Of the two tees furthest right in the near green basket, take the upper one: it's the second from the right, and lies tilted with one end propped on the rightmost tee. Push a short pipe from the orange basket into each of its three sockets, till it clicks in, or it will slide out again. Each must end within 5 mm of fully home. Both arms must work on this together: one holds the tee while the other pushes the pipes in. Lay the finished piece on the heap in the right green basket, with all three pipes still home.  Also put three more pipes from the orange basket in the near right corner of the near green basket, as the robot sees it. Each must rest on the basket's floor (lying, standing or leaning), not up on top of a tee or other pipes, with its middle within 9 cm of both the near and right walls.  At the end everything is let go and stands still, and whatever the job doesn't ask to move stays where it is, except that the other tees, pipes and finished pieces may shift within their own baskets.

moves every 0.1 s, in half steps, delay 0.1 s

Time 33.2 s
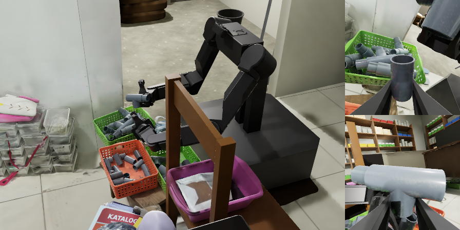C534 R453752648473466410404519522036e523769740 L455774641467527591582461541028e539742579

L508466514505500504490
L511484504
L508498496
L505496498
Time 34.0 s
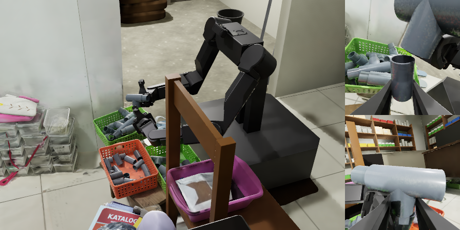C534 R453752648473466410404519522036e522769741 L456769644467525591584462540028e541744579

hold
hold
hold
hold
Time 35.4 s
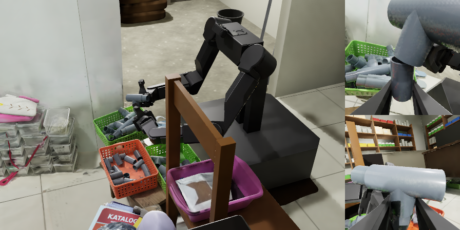C534 R453752648473466410404519522036e522769741 L457766645468525591584463540028e541744578

L508492507
L509490510
L508492507
L509494505
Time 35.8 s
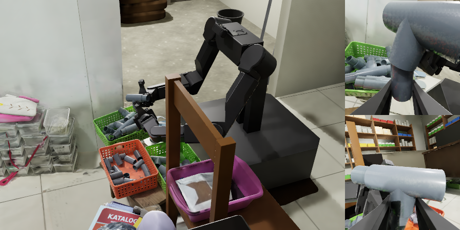C534 R453752648473466410404519522036e522769741 L458765646467525591584464540028e542745578

L509492505501502503490
L505488508499504508490
L500484513497508514490
L495480515495508515490
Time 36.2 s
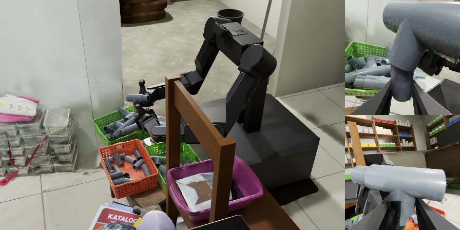C534 R454752647474465410404519521036e522769741 L458764646466524591584465541028e543745577

R496504501 L493482512495508513490
R496504501 L489482513495510519490
R496504501 L483482511493510525490
R495504502 L480480514494510523490
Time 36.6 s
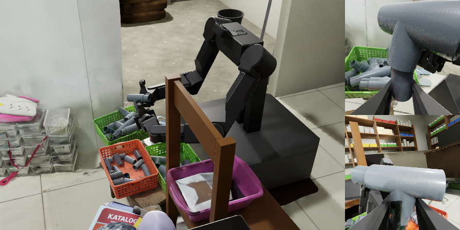C534 R454752647475465410404518520036e522769741 L458764645467525591589476539028e542744577

R495504502 L480478514497510520490
R495504502 L479480511497508520490
R497504503 L477480511495508519490
R497502501 L479478510497506514490
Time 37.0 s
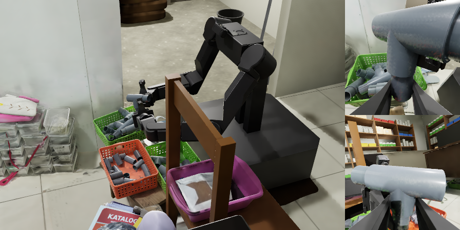C534 R454752647474466410404519521036e522769741 L456763645469525592594491534028e539742578

L479472511498504510490
L481474510498504510490
L484476509499502508490
L484472509497502508490
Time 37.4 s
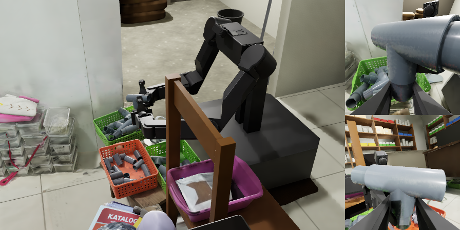C534 R453752647473466410404519521036e522769740 L455761646470524592595497532028e537740579

L485472512497504509490
L485470512498504510490
L486470514507500505490
R503504499 L491474514513498500490
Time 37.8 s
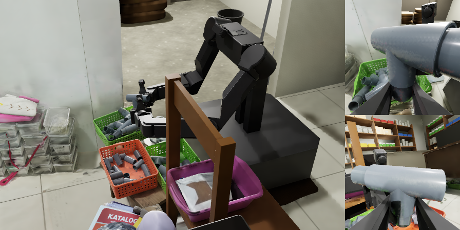C534 R453752647473465410404519521036e522768740 L454759646471525592595500530028e536739579

R503504499 L496474511506498494490e496494499
R503506499 L495472509500498489490
R503504499 L495468507492502499490
R502504501 L492460510490506509490
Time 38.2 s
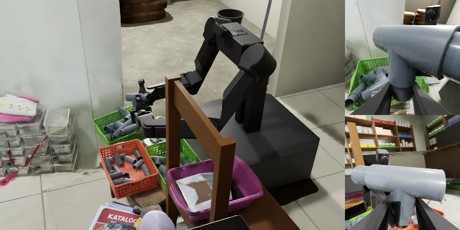C534 R453751648473465410404519521036e522768740 L454759646470526592594492533028e536740579

R502506501 L490458509491506512490
R501506498 L489456513498504512490
R501508498 L489456517506504513490
R503510499 L491458518509504512490
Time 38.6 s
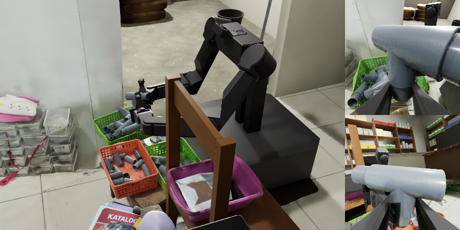C534 R453750648473464411404518521036e522768740 L454758647470529591594495532028e536738578

R503512499 L489462513505502508490
R503514499 L489464513504502508490
R503514499 L489464513504502508490
R503514499 L489464513504502508490
R503514499 L489464513504502508490
R503514499 L489466513504502508490
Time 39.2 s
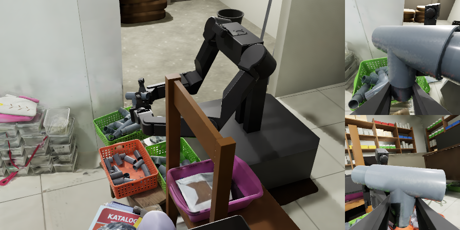C534 R452749648473463411404518521036e522768740 L453757647470528591595496532028e536738578

R503518499 L491468512504502506490
R505522498 L494474511
R508528496506498496490 L497480509
R508530496506498494490 L500500500500500500490
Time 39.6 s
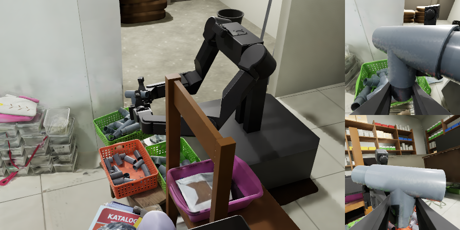C534 R452747648473462412404517522036e521768740 L453755647470527591595497532028e535737578

R508532495506498494490 L500500500
R508532495506498494490
R508532495508498496490
R508532495508498496490 L505514498504500499490
R508532495508498495490 L510528497508500496490
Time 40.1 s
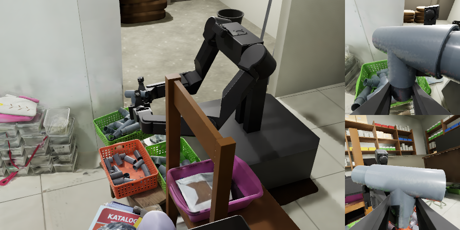C534 R452747648473461412404518522036e521768740 L452754647470526592595498532028e535737578

R508536495508498495490 L508530496506500496518
R508534496506500494490 L508528496502498494518
R508534496506500494490 L505528498498498493516
R510532497506498496490 L511532500496500492500
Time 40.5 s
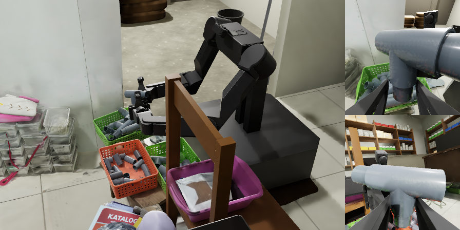C534 R451748648473463411404518522036e521768740 L452753647469521593595498532043e535738579

R512528496503498497490 L511538498495502492500
R510528497506498496490 L511538498496500492500
R510524497506498496490 L509534499496500494500
R508516496 L513532481496498494500
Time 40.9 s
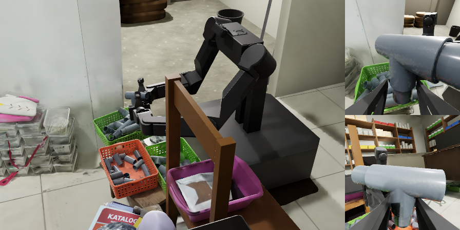C534 R452750648473464411404518522036e521768740 L452755647469522593595497532043e535738578

R506508496 L517526464493496495500
R505506498 L515540423479482492500
L516556393467470490500
R502492501 L505586382456462486500
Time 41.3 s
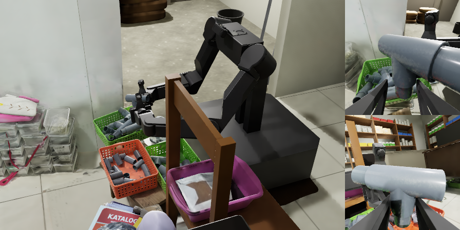C534 R453753648473467410404520521036e522768741 L453757642465529589593497538043e538739576

R498482499 L489604396453456483500
R498482499 L476604421451458482500
R498486499 L473596441455460484500
R498488499 L466604443453458483500
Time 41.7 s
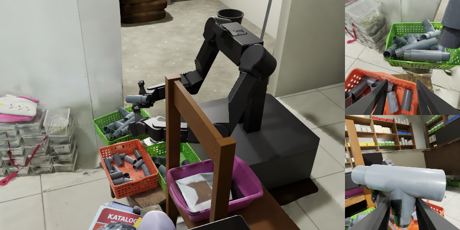C534 R453754648473467410404520522036e522768741 L447773622445558560576506565043e545741571

R500488500 L466614447454460481500
R498490499 L470618453462466482500
R499492497 L472620443468470482500
R498494499 L484598439478480484500
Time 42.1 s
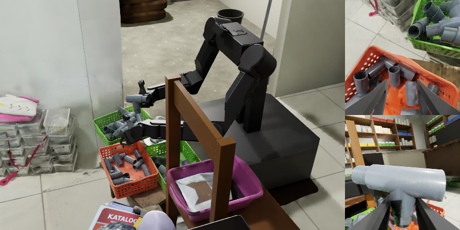C534 R453753648473467410404520521036e522768741 L438790616438573527559521578043e541743578

R498494499 L493568444488488487500
R498496499 L501538451490492492500
L510530461490494492500
L513526471492496493500
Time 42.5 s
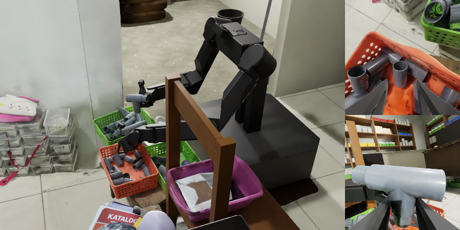C534 R453753648473466410404520521036e522768741 L434798612439576520555522581043e536742582

L510524472494496494500
L510524472494496494500
L511524470494496494500
L509516476495496496500
L506510483
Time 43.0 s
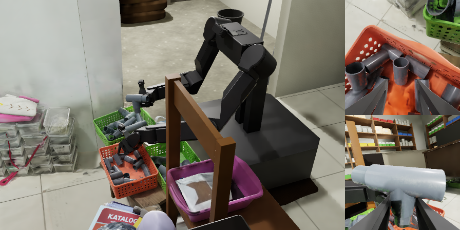C534 R453753648473466410404520521036e522768741 L435800610440578518554523581043e536742582

L505506493
L504506495
L504506495
L504504495
L503502497
L501500496
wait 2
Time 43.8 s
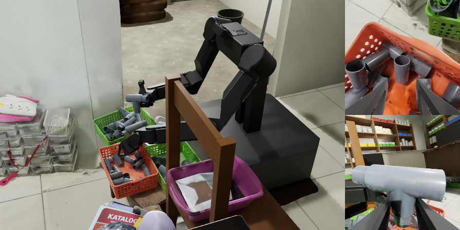C534 R453753648473466410404519521036e522768741 L435800610440578517554523581043e536742582

hold
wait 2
R500498500496506492490 L498508499
R500496500492510486490 L494518498501502503500
R514488497482512468490 L491542497503502503491
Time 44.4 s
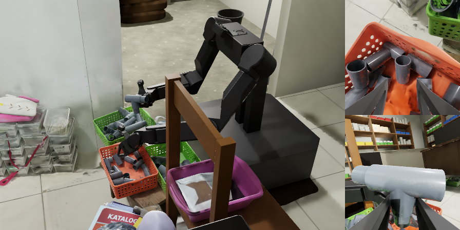C534 R451752648469467411406522525036e525770739 L435801609439577518554524581043e535742582

R521492495477514451490 L488562493504500501491
R528492493473510445490 L484560498503498497495
R525486494472504443490 L480548508
R520480499474498444490 L485530507
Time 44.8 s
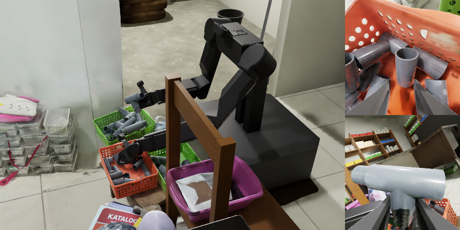C534 R452752646451470418421556527036e534774734 L433811606437575519553523581035e532741586

R521480501474492444490 L491522501
R522480499472484447490 L496512499
R522480499469478450490 L497504501
R517484500470474453490 L494496511
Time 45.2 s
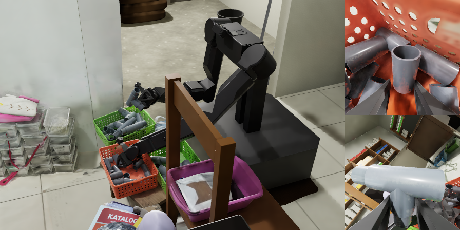C534 R454748645448477418454589505036e541776727 L432815606438576518553523582035e527738590

R515488501470470453490 L494494511
R513486500468466459490e488498509 L494494511
R510482502466466464490e479496510 L494494511
R504486499474466471490 L494496511
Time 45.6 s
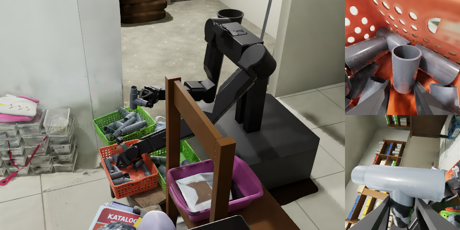C534 R458745644461471412487596474036e541776726 L432815606438576519553523582035e527738590

R499496502477468477490 L495496509
R497502503483478483490
R491508507491490488490
R495504507494496494490
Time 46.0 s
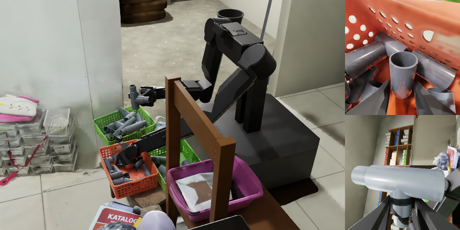C534 R458744643473465410503593463036e537776726 L431814607438576519553523582035e526738591

R495504507
R496502505
R498500506
R498500506
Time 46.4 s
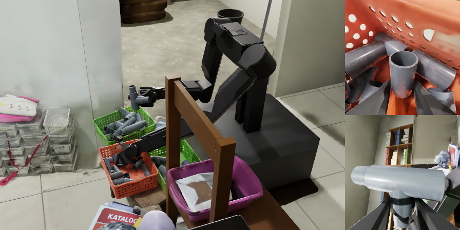C534 R458745643473465410505592462036e537775726 L431815607438576519553523582035e526738591

R499500504
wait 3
L499498502
L497498503
L494496504
L494496504
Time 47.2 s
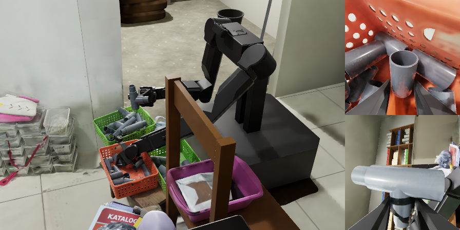C534 R458744644473464411506592461036e537775726 L431815607438577519553523582035e526738591

L495496509
L496498511
L497498509
L497498508
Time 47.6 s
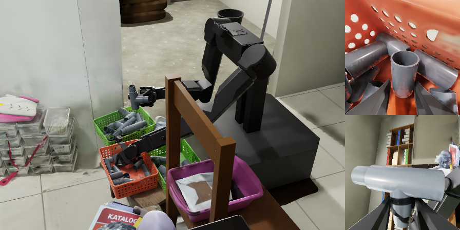C534 R458744644473464411506592461036e537775726 L431814607438577519553523582035e526737591

L498498506
L499498504
hold
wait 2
L499498502500500500464
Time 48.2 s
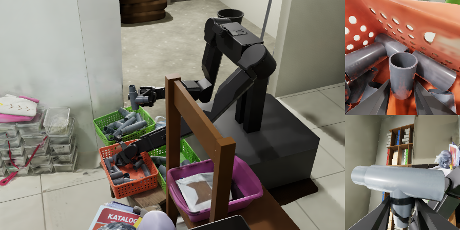C534 R458744644473464411506592461036e537775726 L430814608438576519553523582035e526737591

L499498502500500500464
L499500502500500500472
L499500502500500500472
L499500502500500500472
L510486497502502501490
L522474493506504500490
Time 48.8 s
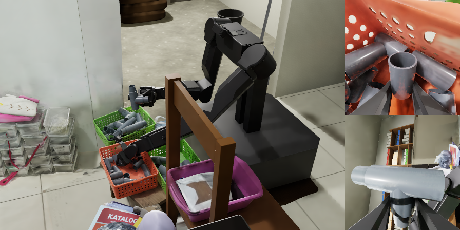C534 R458744644473464411506592461036e537775726 L431814608439577518553523581028e527738590

L537428498527514501490
L555406488542518496490
L545388499549522501490
L533388527555524501490
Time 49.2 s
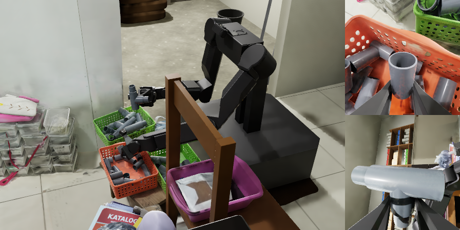C534 R458744644473464411506592461036e537775726 L439801610446573542564503577028e534739580

L532416563556526497490
L526434582556526497490
L528460598556524493490
L530478609555522490490
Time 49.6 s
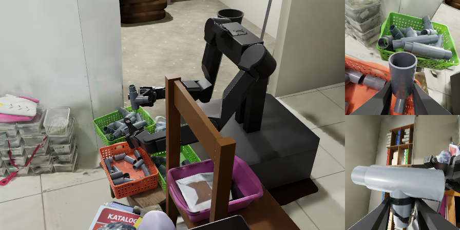C534 R458744644473464411506592461036e537775726 L447783625460548578579475556028e536739578

L530476592537514492490
L525472566518504492490
L527466537508502501490
L520468514
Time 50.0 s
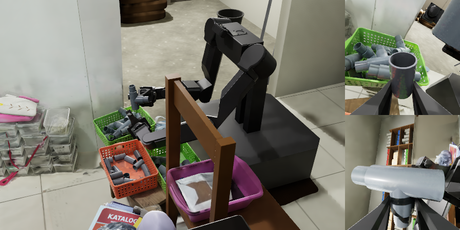C534 R458744644473464411506592461036e537775726 L451776644471532590582459541028e534743586

L508476495
L504488489
L503502491
L503504491
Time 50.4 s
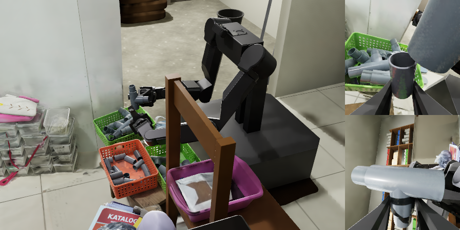C534 R458744644473464411506592461036e537775726 L453772645471531591583461540028e537745585

L503504491
L503504491
L503504491
L503502492
hold
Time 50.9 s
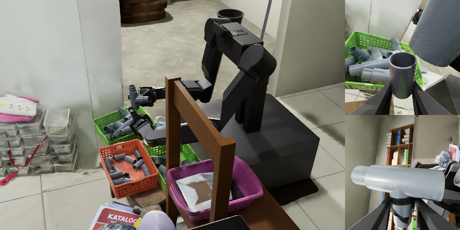C534 R458744644473464411506592461036e537775726 L453773644470531590582460541028e537745585

hold
hold
hold
L506496502504500499490
L509492503507500498490
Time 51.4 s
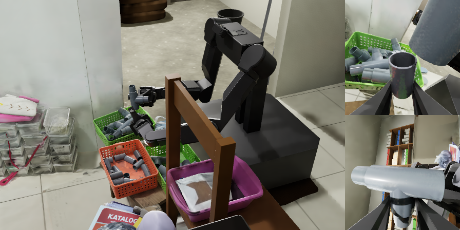C534 R458744644473464411506592461036e537775726 L453772644470530591582460540028e538746584

L511494504507500498490
L508492503
L506490502
L504486501
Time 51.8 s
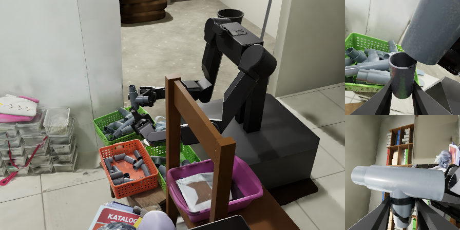C534 R458744644473464411506592461036e537775726 L455771645470526592582457539028e539747584

L505484504
L505488504
L505488504
L505488504
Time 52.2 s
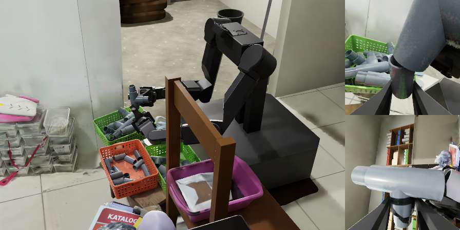C534 R458744644473464411506592461036e537775726 L456768645470526592582458539028e541748583

L505490504
L509492505
L511490506
L512488507
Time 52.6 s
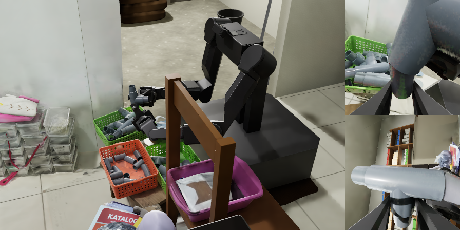C534 R458744644473464411505592461036e537775726 L456767646470526591581457539028e542748583

L512490507499502504490
L505486508496504511490
L499484508493504519490
R497504501 L497480508493506519490
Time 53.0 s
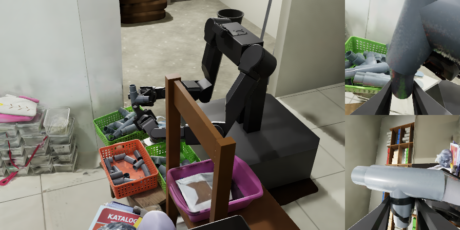C534 R459744644474464411505592461036e537775726 L457766645468527591582460541028e543749582

R496504501 L494478511493506519490
R496506501 L490482511490506522490
R496506501 L488482510491508524490
R496506501 L488482509493506519490
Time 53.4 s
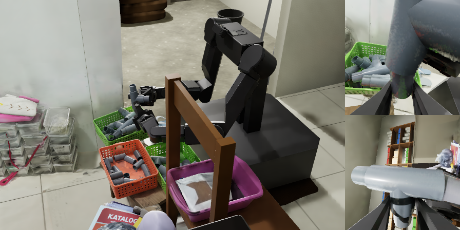C534 R459744644474463411505592461036e537775726 L456766645465529589586472542028e543749582

R493506502 L486482510496506516490
R495506502 L482482508495506519490
R495506502 L480480508493506519490
R495506502 L484482509495502513490
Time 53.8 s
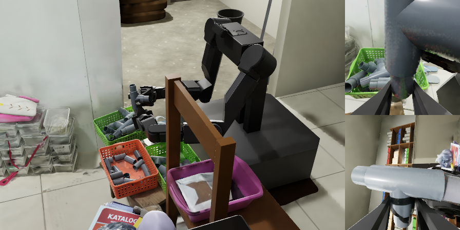C534 R459744644474463411505592461036e537775726 L454765644464529589590485541028e542747582

R497506501 L485482507497502509490
R500504500 L487476506498502510490
L483470505498502510490
L485470507499502508490
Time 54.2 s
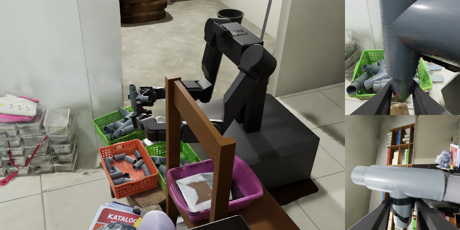C534 R458744644473463411505592461036e537775726 L454765644464530588591490541028e541747582

L485466505498502510490
L485464505498502512490
L486462503497502514490
L488468504498502510490
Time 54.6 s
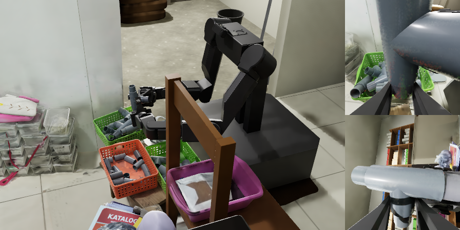C534 R458745644473464411506592461036e537775726 L453763644463529588591494540028e540746582

L490470505505502504490
L493474508513500500490
L492472504510498497490
L494472500503498492490
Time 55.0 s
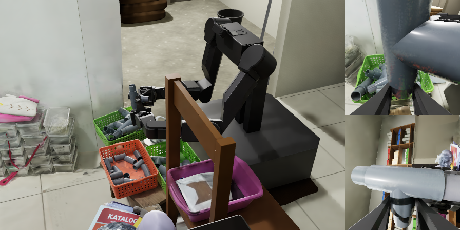C534 R458744644473463411505592461036e537775726 L453761645464528589592493540028e540746582

L494468498498500495490
L493462502492504504490
L490456503490506511490
L487450506497504514490
